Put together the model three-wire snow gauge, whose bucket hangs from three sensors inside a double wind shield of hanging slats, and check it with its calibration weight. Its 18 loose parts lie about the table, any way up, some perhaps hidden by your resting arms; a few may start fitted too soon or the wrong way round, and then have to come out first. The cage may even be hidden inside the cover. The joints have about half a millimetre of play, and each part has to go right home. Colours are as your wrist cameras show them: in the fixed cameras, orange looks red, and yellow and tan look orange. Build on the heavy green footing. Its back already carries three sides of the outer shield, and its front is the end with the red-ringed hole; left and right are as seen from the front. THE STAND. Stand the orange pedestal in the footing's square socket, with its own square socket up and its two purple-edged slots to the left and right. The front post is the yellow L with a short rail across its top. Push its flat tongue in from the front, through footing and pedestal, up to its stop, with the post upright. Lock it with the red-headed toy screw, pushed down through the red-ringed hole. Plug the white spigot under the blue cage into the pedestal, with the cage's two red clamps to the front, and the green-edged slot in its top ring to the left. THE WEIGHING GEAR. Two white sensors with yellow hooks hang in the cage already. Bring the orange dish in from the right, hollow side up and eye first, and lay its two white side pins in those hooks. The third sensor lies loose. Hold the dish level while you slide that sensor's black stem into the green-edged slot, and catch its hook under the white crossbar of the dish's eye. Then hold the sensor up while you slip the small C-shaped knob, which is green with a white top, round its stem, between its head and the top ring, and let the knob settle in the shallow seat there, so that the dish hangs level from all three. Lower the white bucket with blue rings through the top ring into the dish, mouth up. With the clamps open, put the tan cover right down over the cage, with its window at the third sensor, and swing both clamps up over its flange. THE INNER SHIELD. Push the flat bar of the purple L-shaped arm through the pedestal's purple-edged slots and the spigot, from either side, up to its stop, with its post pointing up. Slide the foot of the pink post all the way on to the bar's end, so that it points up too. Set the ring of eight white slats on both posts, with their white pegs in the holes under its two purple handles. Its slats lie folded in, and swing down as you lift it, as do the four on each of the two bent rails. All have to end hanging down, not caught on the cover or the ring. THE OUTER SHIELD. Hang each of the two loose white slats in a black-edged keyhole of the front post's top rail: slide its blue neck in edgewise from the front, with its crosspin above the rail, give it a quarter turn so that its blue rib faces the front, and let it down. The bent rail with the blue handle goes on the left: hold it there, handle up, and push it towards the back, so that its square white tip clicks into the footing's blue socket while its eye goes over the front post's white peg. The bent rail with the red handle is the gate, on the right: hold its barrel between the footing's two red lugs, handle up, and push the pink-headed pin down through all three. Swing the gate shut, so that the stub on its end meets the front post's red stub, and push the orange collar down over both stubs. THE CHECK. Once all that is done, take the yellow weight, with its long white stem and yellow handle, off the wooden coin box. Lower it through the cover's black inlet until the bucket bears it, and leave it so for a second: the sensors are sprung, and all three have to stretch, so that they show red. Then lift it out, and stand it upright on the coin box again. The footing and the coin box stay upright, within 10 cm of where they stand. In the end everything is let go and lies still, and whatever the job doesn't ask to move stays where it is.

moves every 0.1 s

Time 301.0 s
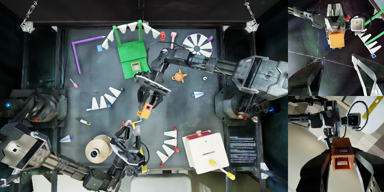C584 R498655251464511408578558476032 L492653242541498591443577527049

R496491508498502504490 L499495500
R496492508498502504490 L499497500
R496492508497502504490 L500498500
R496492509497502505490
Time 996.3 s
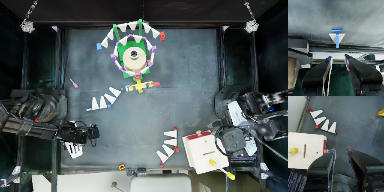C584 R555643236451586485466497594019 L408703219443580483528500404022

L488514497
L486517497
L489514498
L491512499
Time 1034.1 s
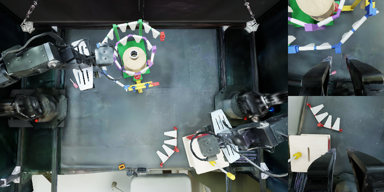C584 R549651230464593488471501596019 L459652290530595507520501402023

R492507489500502495500 L486491497501496497500
R492506489500502496500 L486493497501496497500
R492506489499502496500 L486493497501496498500
R494503491499501497500 L489495498500497498500
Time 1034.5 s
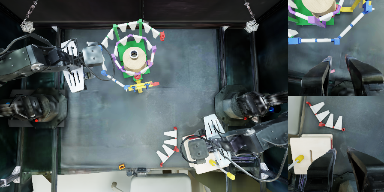C584 R546655227470595490474502597019 L455648288535593510524501403023

R494504491500501497500 L488498498500496498500
R493506490500502496500 L486500497500496498500
R494508489500502496500 L485499497501495497500
R493507489500502496500 L485499497501495497500
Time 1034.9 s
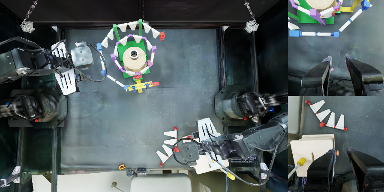C584 R544659224476597491477503597019 L450645287538592512527501404023

R493507489500502496500 L485500498501495496500
R494507489500502496500 L485500498501495497500
R495506490500502496500 L487501498500496497500
R495506490500502496505 L488502498500496498500
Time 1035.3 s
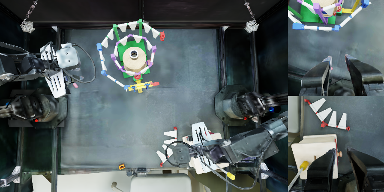C584 R542664221482598493480503598020 L445643285543589515531501405023

R495506489500502497505 L488504498500496498500
R496508489500502497500 L488504498500495497500
R496508489500502497500 L488504498500495497500
R495508489501502497500 L488504498500495497500
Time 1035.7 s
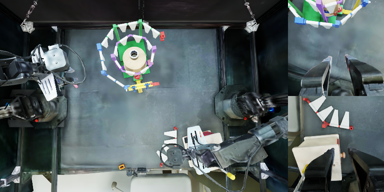C584 R541669219488599495483502599024 L441642284548586518535500406023

R494508489501502497500 L488504499500495497500
R495508489501501496500 L488505499500496497500
R496507490500502497500 L492506500500497499500
R497508491501502497500 L497507501
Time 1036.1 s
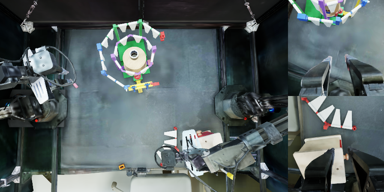C584 R539674216494600498486501599024 L437641282552583521538499407023

R497508490501502497500 L500507503499498502500
R497508489501502497500 L501508503499498502500
R497508490501502497500 L501508502499498502500
R498508490501502497500 L501508502499499503500
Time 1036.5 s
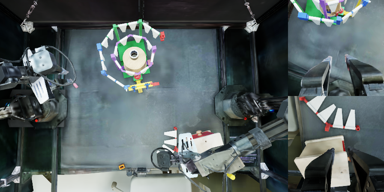C584 R539679213499600501489499599024 L437641283551583521539499408023

R498508490501502497500 L501507502
R498503492 L500504502
R499503492500501499500 L500502501
R499505492500502498500
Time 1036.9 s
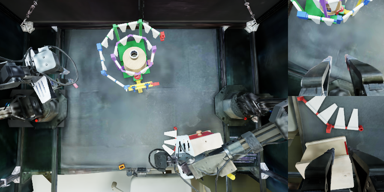C584 R538683211504600503491497600024 L437643283550584520539499408023

R499507491501502498500
R498508491501502498500
R498508490501502498500
R498507490501502498500
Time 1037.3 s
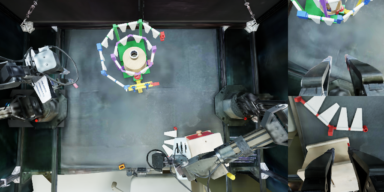C584 R538689209508599506494495600024 L437643283550584520539499408023

R499507491501501498500
R500503492500501499500
R500502493500501499500
R499501494500501499500
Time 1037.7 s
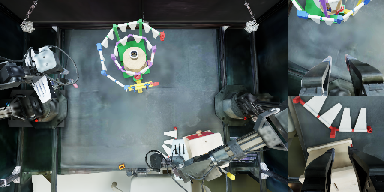C584 R538693207512599507495493600024 L437643283550584520539499408023

R500502494501501499500
R500501494501501499500
R500500494
R499500494500501500500
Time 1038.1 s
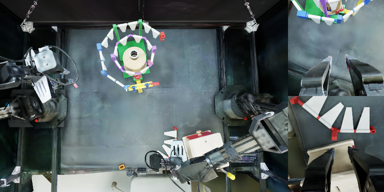C584 R538696206515598509496491600024 L437643283550584520539499408023

R499499495
R499498495500501500500
R500497495
R500497495
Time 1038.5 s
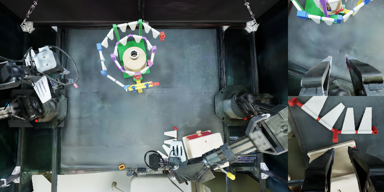C584 R538698206517598510497490599024 L437643283550584520539499408023

R500497495500500501500
R499497495
R499497494500501501500
R499496495
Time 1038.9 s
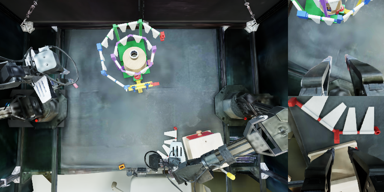C584 R539700205518598511498489599024 L437643283550584520539499408023

R500497495499500500500
R499496495
R499497496500501500500
R498497496
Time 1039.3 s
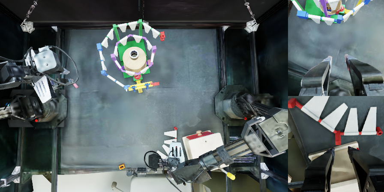C584 R539701205519597512499488599024 L437643283550584520539499408023

R499496496
R499495496
R499493496
R499493496
R499492496
R499492496
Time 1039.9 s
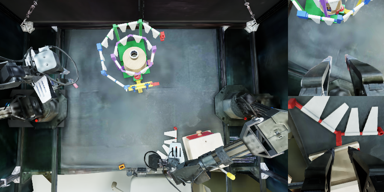C584 R539702204520597512499488599024 L437643283550584520539499408023

R498493498
R499494499
R499494499
R499495499
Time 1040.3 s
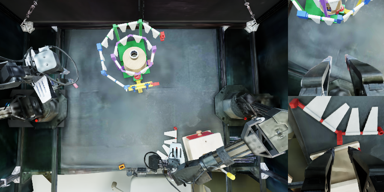C584 R539701204519598511499489599024 L437643283550584520539499408023

R500498500
hold
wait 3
R501505500
R502509501
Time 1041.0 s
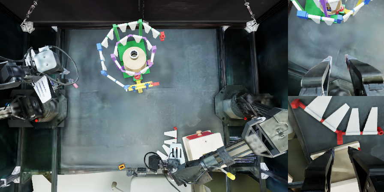C584 R538701203518598511499489599024 L437643283550584520539499408023

R503513501501499499500
R505515502
R506517503502499498500
R506518504502499497500
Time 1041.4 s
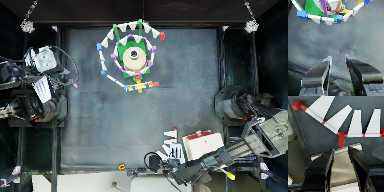C584 R538703203517598510499490599024 L437643283549584520539499408023

R506517504502499497500
R505515504502499497500
R506515504502499497500
R506515504502500497500
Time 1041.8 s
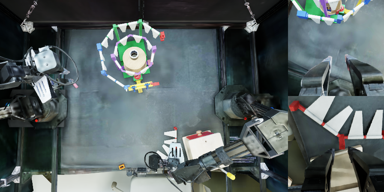C584 R539705203517598511499489599024 L437643283549584520539499408023

R506515504
R506514504
R506514504
R506514504
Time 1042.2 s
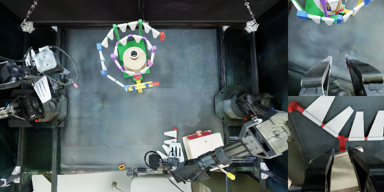C584 R539706203517598511499489599024 L437643283549584520539499408023

R506513504
R506513504
R506514504
R507514504
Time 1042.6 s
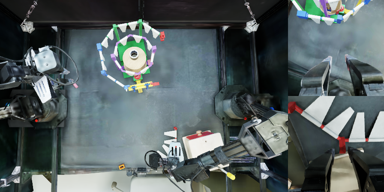C584 R539708203517598511499489599024 L437643283549584520539499408023

R506514504
R506514504
R506514504
R506513504
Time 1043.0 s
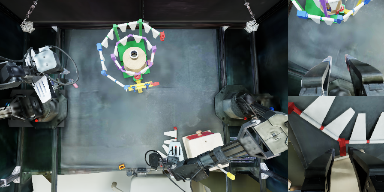C584 R539710203517598511499489599024 L437643283549584520539499408023

R506512504
R506510504
R506510504
R506509504
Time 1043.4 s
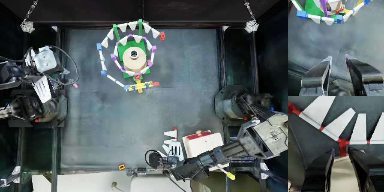C584 R540710204518598511499489599024 L437643283549584520539499408023

R506509504
R504507503
R503504502
R501502501
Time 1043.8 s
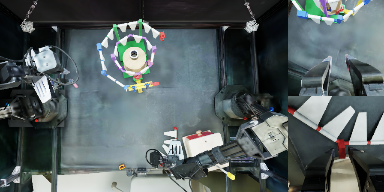C584 R541712204519597512499488599024 L437643283549584520539499408023

hold
hold
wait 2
R500500500500499500476
R500500500500500500476
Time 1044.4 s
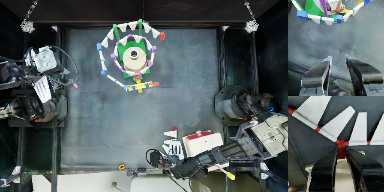C584 R541712205519597512498488599012 L437643283549584520539499408023

R500500500500500501490
R500500500500500501490
R500500500500500500490
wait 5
R500494500 L500505501501502501500
R500488500 L500510502502504504500
R499483500 L499515503503505505500
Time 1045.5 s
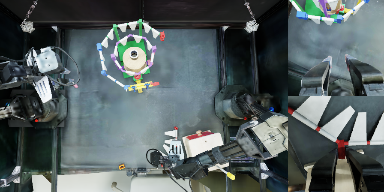C584 R542712205521597514498487599012 L437644283548585520537502407023

R497477498 L499518503503506506500
R495475497498500503490 L499517502503506506500
R494474497498500503490 L499517501502506506500
R494475497498500503490 L499518501502507506500
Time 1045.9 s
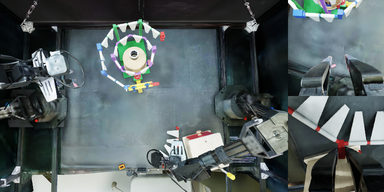C584 R542707206521597514498486599012 L437649284544588520530507405023

R494475496498500503490 L498518501502507506500
R494474496498500503490 L498518501502507506500
R495474496498500503490 L498516502503506505500
R493475499498500503490 L497515502502506505500
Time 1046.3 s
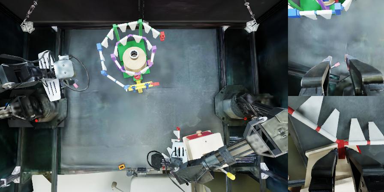C584 R542701205521597514497487599012 L437654285540590519521511403023

R493475501498499503490 L497515501502506505500
R491475503498499503490 L497515501502505505500
R491476504498499502490 L497515501502505505500
R490476506498500503490 L497516500501506505500
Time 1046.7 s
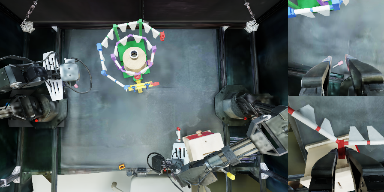C584 R542695206521597514495487599012 L437659286536591519514515402023

R490477507498501503490 L497514500501506505500
R488480509498500503490 L497512500501505504500
R487483512498499503490 L496511500501504504500
R486485515498499503490 L496510500501504503500
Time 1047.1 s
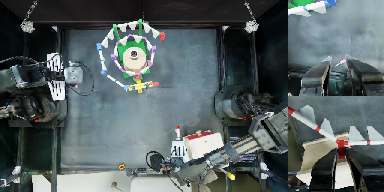C584 R540692209521597513492488599012 L436662286533593518508516402023

R486485516498499503490 L496511499501504504500
R487485516498499503490 L497511500501504504500
R487485516498499503490 L497511499501505504500
R487485516498499503490 L497511499501505503500
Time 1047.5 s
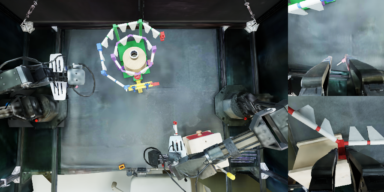C584 R538690213520597513490489599012 L435665286530594518503518402023

R487485517498499503490 L496511499501505503500
R487485517499499503490 L496511499501505504500
R488485517499499503490 L496510499501505504500
R489485517498499503490 L496510498500505504500
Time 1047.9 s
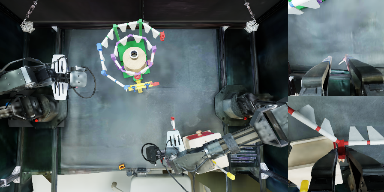C584 R536688219520597513486489598012 L435668287527595517496519402023

R489485517498499503490 L496510498500505503500
R489485518499499503490 L496510498500505503500
R489485517499499503490 L496510499501504503500
R489485518499499503490 L496511499501504504500
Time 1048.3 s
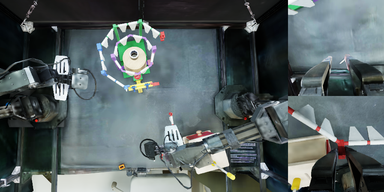C584 R534686224520597513483490598012 L434671287524595517491520402023

R490486517499499503490 L496511499501505504500
R490486518499499504490 L496510499500505503500
R491485518498499503490 L495510498500505503500
R492486519498499503490 L495510498500505504500
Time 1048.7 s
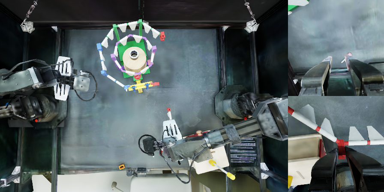C584 R533684229519597513480491597012 L433673287522596516485520403023

R492486519 L495510498500504504500
R493486519499499503490 L495510498500504504500
R494487519 L495510498500505503500
R494487519500499502490 L495510498500505503500
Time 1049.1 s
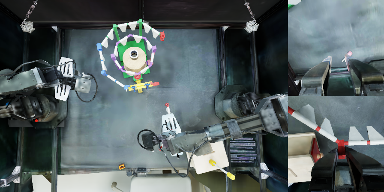C584 R531682235518598513477491597012 L432676286519597515478519404023

R494488519500499502490 L495510498500505503500
R494487519 L494510499500505504500
R494485519499499503490 L494510499500505504500
R495486520 L494509499501504503500
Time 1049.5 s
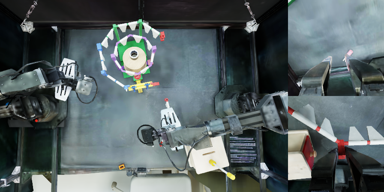C584 R531680240518597514474492596012 L431679286516598515472519406023

R495486519499499503490 L494509498500504503500
R495486519499499503490 L494509498500505503500
R496486519500499502490 L494510498500505503500
R496487520500499502490 L494510498500504503500
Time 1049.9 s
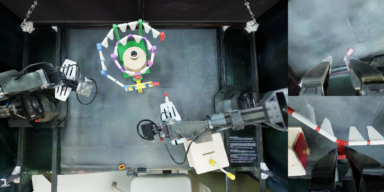C584 R531678246518597514470492595012 L430682286514598514467518408023

R496487520 L494509498500504504500
R496486520499499503490 L494509498500505504505
R497486519499499503490 L494509498500505504505
R498486519500499503490 L493509497500505503500
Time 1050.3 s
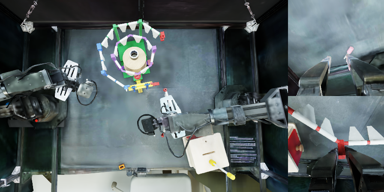C584 R531676251518597514467493594012 L429684286510599514461517409027

R498487519500499502490 L493509497500505503500
R499487520 L493509497500505503500
R498487520500499502490 L493509497499505504500
R498486520 L494509497499505504500
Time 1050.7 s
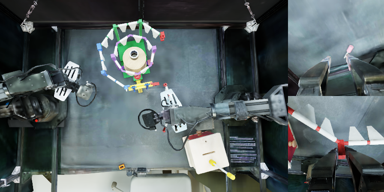C584 R532674257519597514464493593012 L427687286508599513456515412028

R498486519500499503490 L494509497499505503500
R499486519 L493509497500505503500
R500486519500499502490 L493509497500505504500
R501487519 L493509497499505504500
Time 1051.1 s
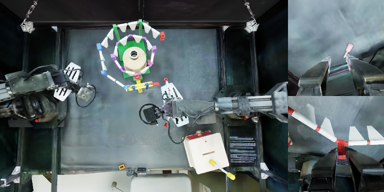C584 R533672262519597514462494592012 L426689286505599513451514414028

R501487519500499502490 L493509497499505504500
R501486520500499503490 L492509497499505503500
R501486520500499503490 L492509496499505503500
R502487519500499502490 L492509497500505503500
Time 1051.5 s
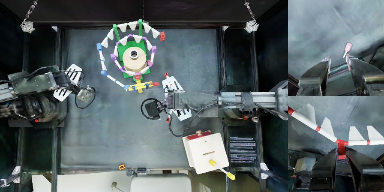C584 R534670268518597515459494591012 L425692285502599512445511417028

R502488519 L492509497500505504500
R503487519500499502490 L492508497499505504500
R503487519 L492508497499505504500
R504487519500499502490 L492508497499505503500
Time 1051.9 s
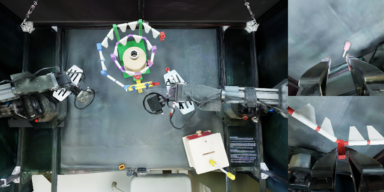C584 R535668272518597515456495590012 L423694285499599512441509420028

R504487518 L492508496499505503500
R505487518501499501490 L492508496499505503500
R505488518 L491508496499505504500
R504488518500499501490 L491508497499505504500
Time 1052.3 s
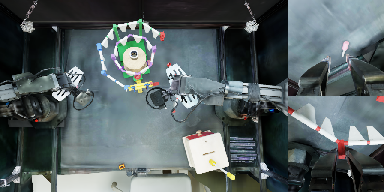C584 R538666278519597516453495588012 L421696285497599511436506424028

R504487518 L492508497499505503500
R505487518500499502490 L492508497499505503500
R507487518 L491508496499505504500
R507488518500499501490 L491508496499505504500
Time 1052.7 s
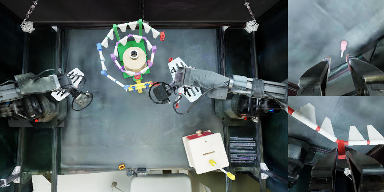C584 R540663283519597516450496587012 L420698284494599510432504427028

R508488517 L491508496499505504500
R508489517501499501490 L491507497499505503500
R508487517 L491507496499505504500
R508488517501499501490 L491508496499505504500
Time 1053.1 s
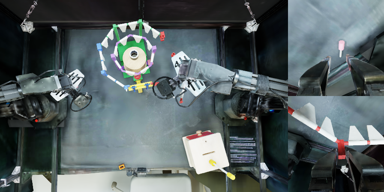C584 R543661287519597516448496585012 L418700284492599510428501430028

R509489517 L491508496498505504500
R507490518500500500490 L493506496499504502500
R505491519500499501490 L494503497
R504491520 L495502497
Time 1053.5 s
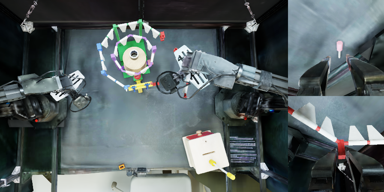C584 R546660293521596516446498584012 L417702284490599510426499433028

R503492520500500501490 L496501497
R504492520500499501490 L496501497
R504493521500499500490 L496501497
R503493520 L497501498
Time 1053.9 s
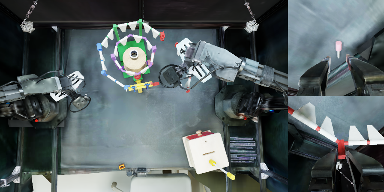C584 R547658298521596516443498582012 L416702283489599510425499433028

R502495515 L497501499
R497499512
R492501510
R491502511
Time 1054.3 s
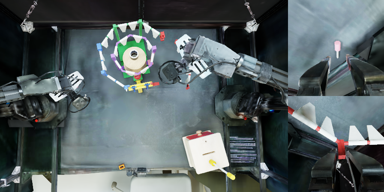C584 R547658301521596516443499582012 L416702283489599510425498434028

R491502511
R491502511
R492501510
R493501510501500501490
